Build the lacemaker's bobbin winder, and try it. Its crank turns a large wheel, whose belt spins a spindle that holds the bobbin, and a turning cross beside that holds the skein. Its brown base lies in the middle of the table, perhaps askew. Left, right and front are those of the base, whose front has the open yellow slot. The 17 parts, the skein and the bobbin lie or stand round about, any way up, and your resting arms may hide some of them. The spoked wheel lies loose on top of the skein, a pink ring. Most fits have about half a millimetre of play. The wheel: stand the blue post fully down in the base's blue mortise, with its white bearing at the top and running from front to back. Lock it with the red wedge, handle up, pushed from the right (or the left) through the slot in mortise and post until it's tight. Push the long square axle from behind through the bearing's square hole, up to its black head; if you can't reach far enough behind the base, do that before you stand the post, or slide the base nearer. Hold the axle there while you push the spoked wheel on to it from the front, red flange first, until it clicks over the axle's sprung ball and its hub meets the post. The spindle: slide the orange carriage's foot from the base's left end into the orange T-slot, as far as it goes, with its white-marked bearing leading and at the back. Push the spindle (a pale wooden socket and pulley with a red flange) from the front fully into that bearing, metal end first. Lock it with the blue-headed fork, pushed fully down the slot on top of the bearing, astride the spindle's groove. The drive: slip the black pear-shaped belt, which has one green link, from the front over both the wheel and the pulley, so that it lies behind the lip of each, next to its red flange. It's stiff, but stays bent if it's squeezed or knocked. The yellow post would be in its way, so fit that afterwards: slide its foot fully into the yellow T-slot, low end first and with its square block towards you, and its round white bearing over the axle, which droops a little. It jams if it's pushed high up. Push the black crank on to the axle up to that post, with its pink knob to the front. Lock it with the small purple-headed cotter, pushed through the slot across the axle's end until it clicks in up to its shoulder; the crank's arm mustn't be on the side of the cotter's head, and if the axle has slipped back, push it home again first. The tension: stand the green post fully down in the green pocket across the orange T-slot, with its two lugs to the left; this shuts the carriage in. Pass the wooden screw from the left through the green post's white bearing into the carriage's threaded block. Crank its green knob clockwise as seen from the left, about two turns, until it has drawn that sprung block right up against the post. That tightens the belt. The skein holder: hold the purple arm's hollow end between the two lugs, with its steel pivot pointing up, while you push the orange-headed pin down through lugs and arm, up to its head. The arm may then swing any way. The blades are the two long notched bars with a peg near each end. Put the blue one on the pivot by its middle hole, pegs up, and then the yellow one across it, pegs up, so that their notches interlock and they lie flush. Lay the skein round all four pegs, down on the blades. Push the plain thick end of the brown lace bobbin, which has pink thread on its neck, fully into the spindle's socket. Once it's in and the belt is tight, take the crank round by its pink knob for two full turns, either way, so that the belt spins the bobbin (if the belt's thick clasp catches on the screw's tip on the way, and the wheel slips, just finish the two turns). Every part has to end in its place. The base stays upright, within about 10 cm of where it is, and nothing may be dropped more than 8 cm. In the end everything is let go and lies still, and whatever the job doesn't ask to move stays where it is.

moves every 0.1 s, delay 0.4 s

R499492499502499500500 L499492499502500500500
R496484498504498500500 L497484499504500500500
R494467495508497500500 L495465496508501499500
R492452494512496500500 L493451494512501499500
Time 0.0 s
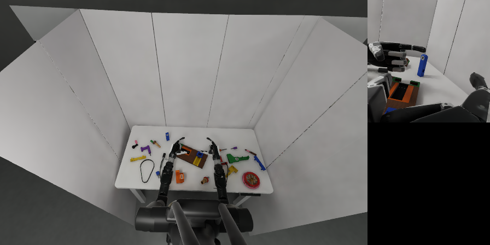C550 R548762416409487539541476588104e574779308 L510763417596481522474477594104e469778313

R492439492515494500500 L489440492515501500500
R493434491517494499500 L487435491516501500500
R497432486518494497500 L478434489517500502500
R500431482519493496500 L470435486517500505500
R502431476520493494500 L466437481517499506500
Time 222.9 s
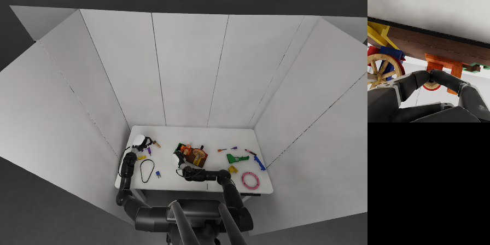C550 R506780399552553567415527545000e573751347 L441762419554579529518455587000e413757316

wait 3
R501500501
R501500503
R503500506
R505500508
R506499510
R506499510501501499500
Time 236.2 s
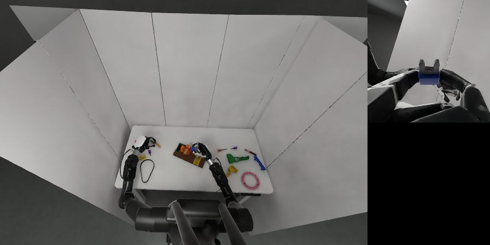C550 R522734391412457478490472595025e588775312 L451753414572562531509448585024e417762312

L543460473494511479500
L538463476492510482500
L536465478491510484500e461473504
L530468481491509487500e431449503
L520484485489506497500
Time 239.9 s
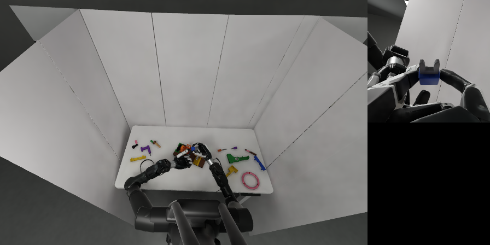C550 R522734391412457478490472595025e588775312 L518738390564449557542586530024e424752334

L507496502
L506497502
L505497503
L504498502
L502498500
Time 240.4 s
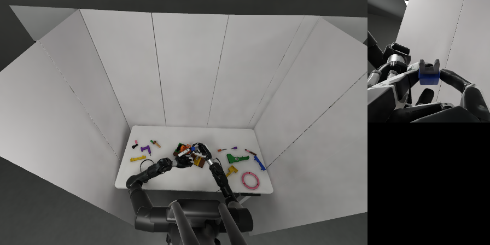C550 R522734391412457478490472595025e588775312 L521736391565449557542586529024e426751336

hold
hold
L501500500500500500496
L502499501
L502499501500500500490
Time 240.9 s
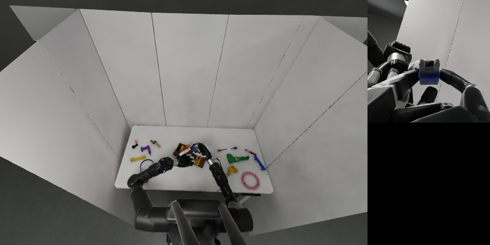C550 R522734391412457478490472595025e588775312 L522735392564449557542586529024e428750338

L502499501500500500491
L501500500500500500483
L501500500500500500486
L501500500500500500488
L501500500500500500489
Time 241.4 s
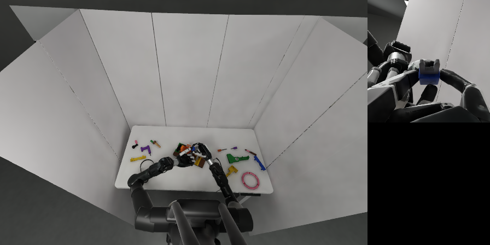C550 R522734391412457478490472595025e588775312 L523735392565449557542586529018e428750338

L501500500500500500489
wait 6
R500500500500500500519
R500500500500500500519
R500500500500500500515
R500500500500500500506
hold
hold
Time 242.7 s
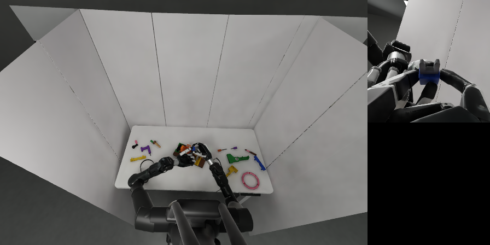C550 R522735391412457479491472596028e588775312 L523735392564449557542586529015e429750338

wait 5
R503497499
R506494499
R512487498
R517481497
R525477498502502498500
R530476499503503497500
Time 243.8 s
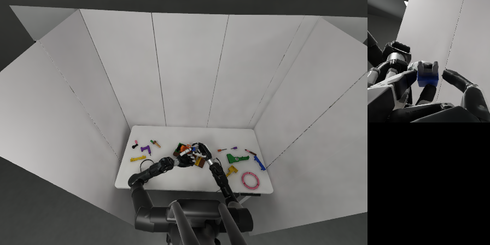C550 R522734390413456478490472596034e588775312 L523735392565450557542586529015e429750338

R545476506505508495500
R556478511506511493500
R567480517508514491500
R572481520508516489500e549474497
R575480520509516489500e546472496
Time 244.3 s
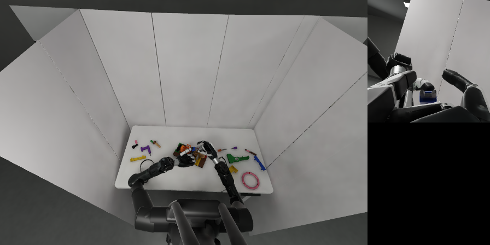C550 R533725389412458480492471596034e597772312 L523735392565450557542586529015e429750338

R575481521509517489500
R575481521509517490500
R574481520509516490500
R570481519508515490500
R566482518507514491500
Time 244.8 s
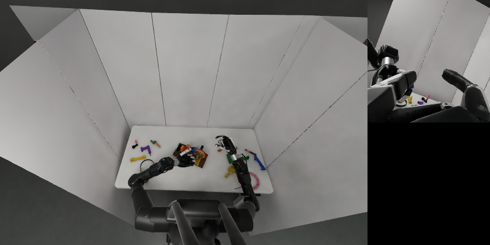C550 R564715396404473498509460591034e615763310 L523735392565450557542586529015e429750338

R547486513505510493500
R532490509503507496500
R514495504502503498500
R504497501
hold
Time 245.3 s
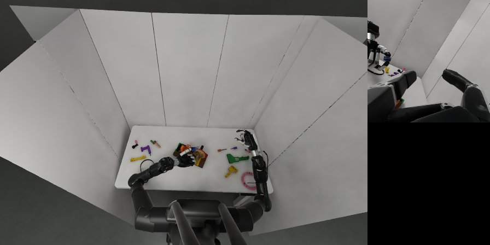C550 R597708404403486519523447581034e627753310 L523735392565450557542586529015e429750338

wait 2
L495493500503500501490
L490485501506500502490
L478470504515498504490
L469459506523497506490
L466454508529496508490
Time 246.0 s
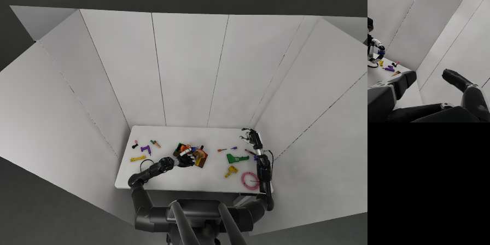C550 R603706405403489523525444579034e629750310 L523735392565449557542586529015e428750338

L466454510533495510490
L473461510534496511490
L479468510534496512490
L488479511534495511490
L494485512533496510490
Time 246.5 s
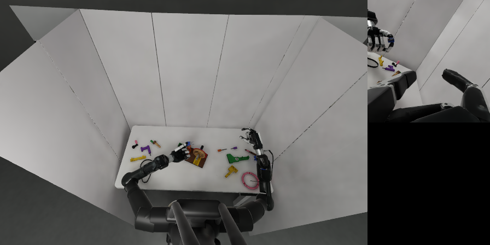C550 R603706405403489523525444579034e629750310 L512719395567438540533574559015e420743337

L503494511531497510490
L507498513532496510490
L517504513532496509490
L523509513532497509490
L531516512529498508490
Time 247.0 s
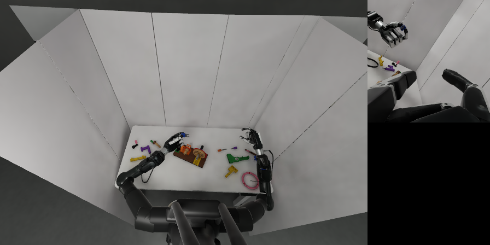C550 R603705405403489523525444579034e629750310 L505703400577436502518525595015e416739337

L534520512526498507490e549527513
L530518509517499504490e545527507
L521513508508499499490
L511509504503499499490
L504504502
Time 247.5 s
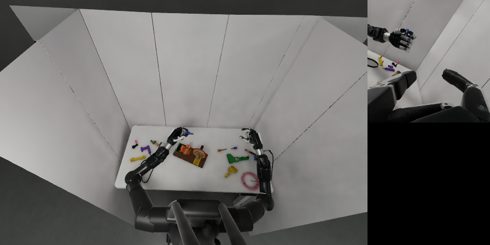C550 R603705405403489523525444579034e629750310 L514706405587458474512467594015e426745341

hold
hold
hold
hold
hold
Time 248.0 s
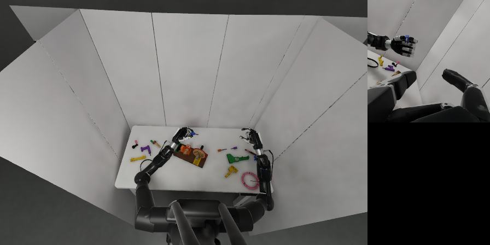C550 R603705405403489523525444579034e629750310 L521710407588463470512456589015e438751343

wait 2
L498505501499498503490
L497509502497496507490
L495519505493490515490
L492525507490486522490e476494492
L491532507488486526490e474486495
L489534508487486527490
L490537509487490531490
L493534509488495532490
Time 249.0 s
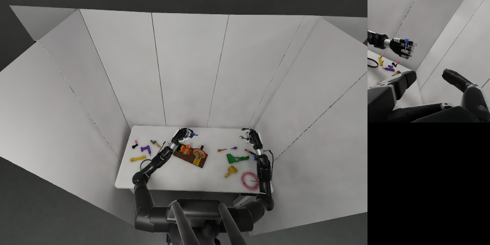C550 R603705405403489523525444579035e629750310 L521716409595475481509463592015e434749342

L494530512491501532490e485419530
L492527516495506535490e496410531
L491520521501511535490
L495516521504516533490
L499516519505517528490
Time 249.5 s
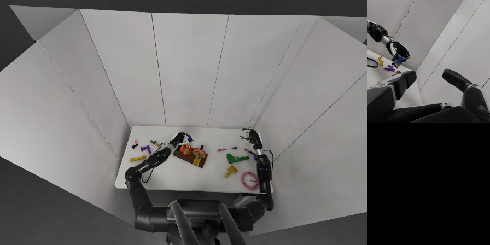C550 R603705405403489523525444579035e629750310 L518738412597522496506490599015e426736346

L503519516506517525490e532461519
L504513511505513517490e527469514
L502506509505508512490
L501499507504504506490
L501498503
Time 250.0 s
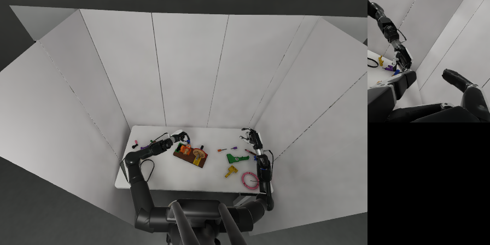C550 R603705405403489523525444579035e629750310 L516754418569568477533499594015e431709356

hold
hold
hold
hold
hold
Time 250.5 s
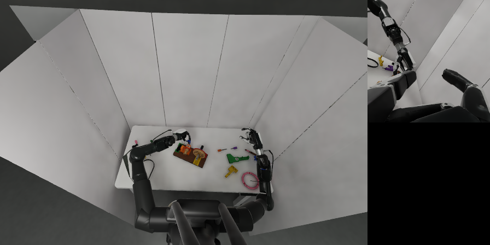C550 R603705405403489523525444579035e629750310 L517757421557578474543499590015e438702360

hold
L499504501
L499508501500499500490
L500511500
L500513499e504500502
L499512499e505498502
L498511500
L501504502
L501505501
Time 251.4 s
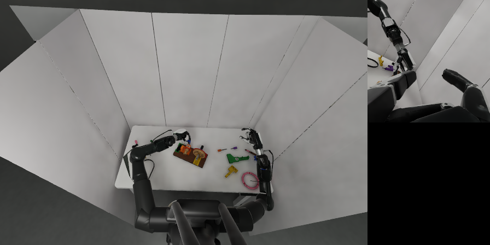C550 R603705405403489523525444579035e629750310 L517759421556579475543498590015e438703360

L501507500
L501506500e504497502
L500505499e504496501
L499502500
L501497502
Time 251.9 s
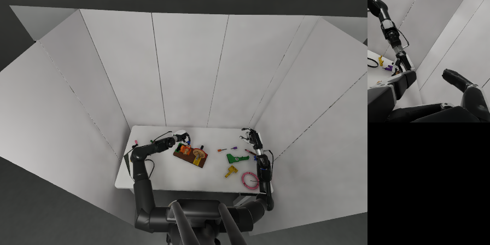C550 R603705405403489523525444579035e629750310 L516762421556579475543499590015e440703360

L501498501
hold
hold
hold
hold
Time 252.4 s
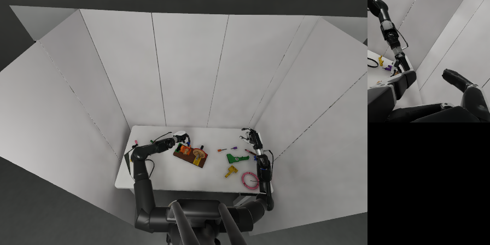C550 R603705405403489523525444579035e629750310 L516765421555579474543499590015e441702361

L500501500
L500502500
L501504500
L501506499
L500507500499500500490
L499508499e504499501
L498508499499500501490e504498501
L497509498
L498506498
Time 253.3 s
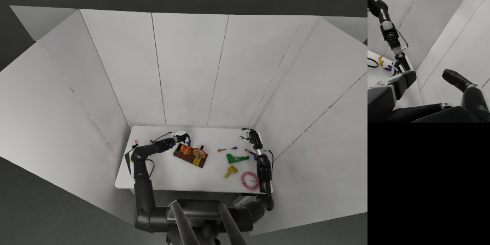C550 R603705405403489523525444579035e629750310 L517765421556579475543499590015e441703361

L497505498
L498504498
L497505499
L497504499
L497504499
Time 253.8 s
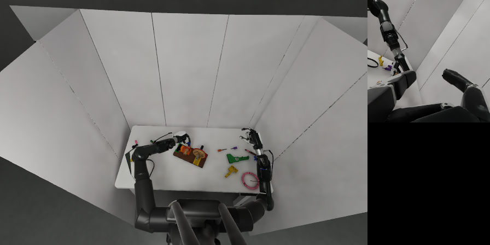C550 R603705405403489523525444579035e629750310 L517766421557578475543499591015e442703361

L498503499
L498503499
L498503500
L498503500
L499502499
L499503498
L499502499
L499502500
L499502499
L499502499
L499502499
L499502499
hold
L499502500
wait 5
L501501499500500501490
L501502499
L500504499
L499506499
L499506499
L499505499
L499505499e503498501
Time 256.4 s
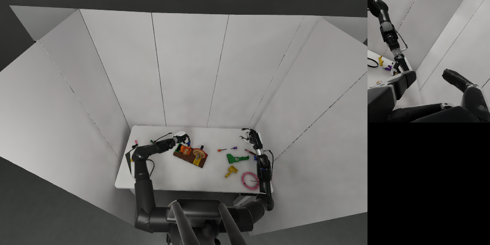C550 R603705405403489523525444579035e629750310 L516767421556579475542499591015e442703361

L499505499e503497501
L499503499
hold
hold
hold
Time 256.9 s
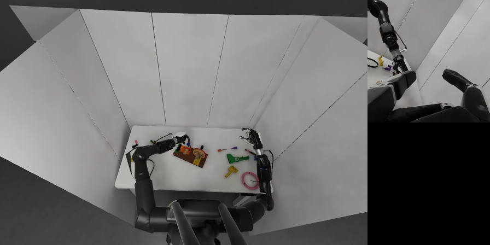C550 R603705405403489523525444579035e629750310 L516769421556579475542499591015e443703361

L499502498
L498503497501500500490
L499506498
L500508497
L500508498
L500509498
L499509498
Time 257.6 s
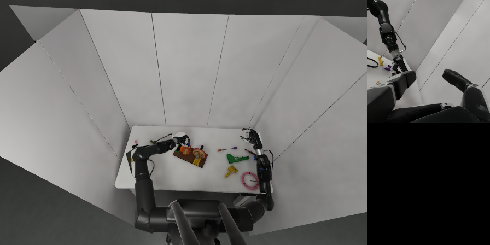C550 R603705405403489523525444579035e629750310 L516770421556580476542498591015e443703361

L499507498
L499505498
L499504498
L499504498
L499504498
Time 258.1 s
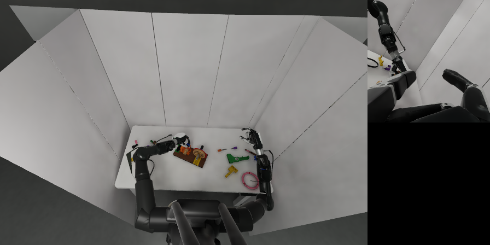C550 R603705405403489523525444579035e629750310 L516772421556579476542498591015e443705361

L499503498
L499504498
L499504498
L500503498
L499503498
L499503498
L499503498
L500503498
L500502499499500501518
L500501499500500500518
L499501499500500500510
L502496501
L503497501
L503497501
L502496501
L502496501
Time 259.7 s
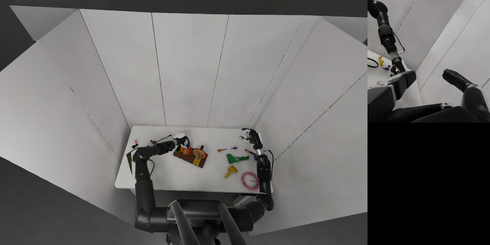C550 R603705405403489523525444579035e629750310 L515773421555580476542499591022e443705361

L502497501
L502497501
L502497501
L502497501
L501497501
L501497501
L501497501
L501498501
L501498501
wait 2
L500494503
L499490505
L499482508
L498474511
L489474505504502502500
L480479499507504505500
L463491486509507508500
L451501476511509510500
L441507470511510511493
L438509468511510511493
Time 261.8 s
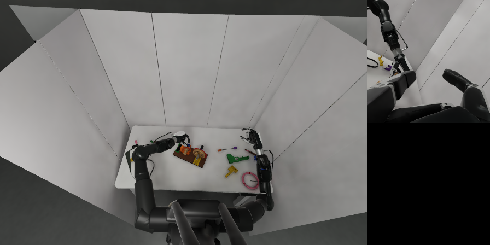C550 R603705405403489523525444579036e629750310 L514767421553581475545498589023e441700360

L438510467511510511500
L438512466511509511500e455496467
L439512465511509511500e456499464
L438513465511509510500
L436514465511508511500
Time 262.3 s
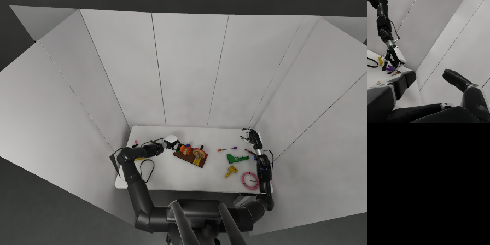C550 R603705405403489523525444579036e629750310 L491769408532593485564491576021e424693353

L436514465510508511500
L437513464510508511500
L437513465511508511500
L437515464511508511500e471505455
L436516464511508512500e474508454
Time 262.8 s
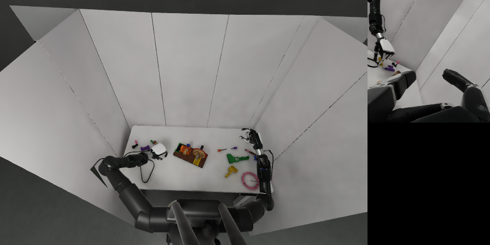C550 R603705405403489523525444579036e629750310 L464775392511599503582489557021e406692338

L439517467509506510500
L444518471509504509500
L461522481506503507500
L475526488502501504500
L488521495e498517499
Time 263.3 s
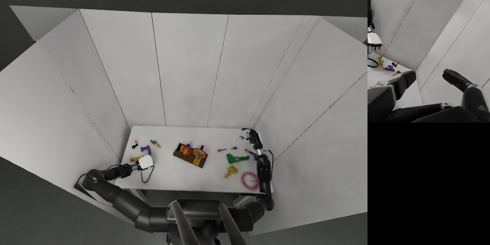C550 R603705405403489523525444579036e629750310 L438781376495597524594496535021e393693321

L496516498e499514499
L498509499
L498506499
L499502501
L499500502
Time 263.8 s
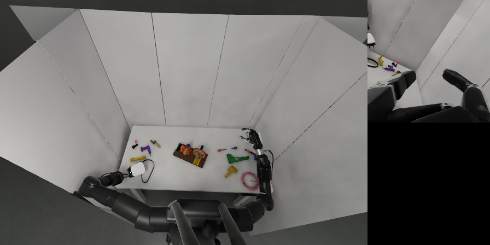C550 R603705405403489523525444579036e629750310 L424789370490594533595500530021e390698315

L499500501
L498500501
L499500501
L499503502
L499506502501499500500
L499508501
L500509499
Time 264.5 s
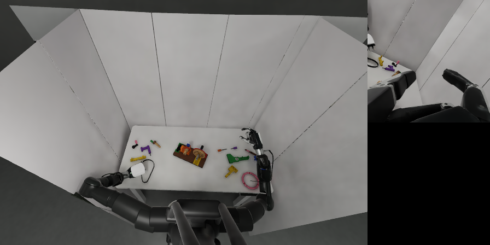C550 R603705405403489523525444579036e629750310 L424791370490594532595500530021e390700315

L500508500
L501506501
L501506501
L501506501
L500504500
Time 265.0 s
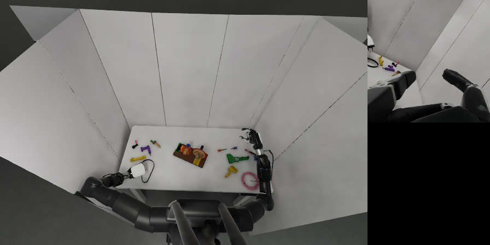C550 R603705405403489523525444579036e629750310 L423794370489594532595501530021e390702316

L500502500e499504497
L500502500
L500502499
L499502498
L499502498
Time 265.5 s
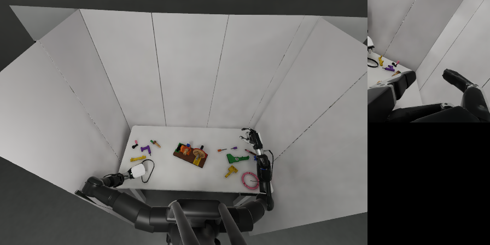C550 R603705405403489523525444579036e629750310 L423796370489594533595500531021e390703316

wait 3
L499502499500500500492
L499503500499500500492
L501503500499500500493
L502503501
L503503500500501500496
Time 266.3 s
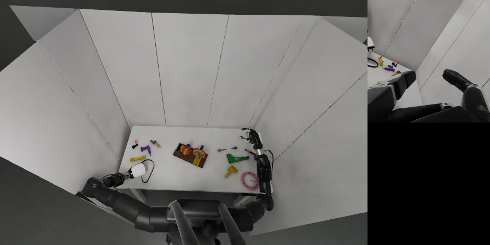C550 R603705405403489523525444579036e629750310 L423796371489594534595500531018e390704316

L504502500
L504501500
L503501500
L503501500
L503501500
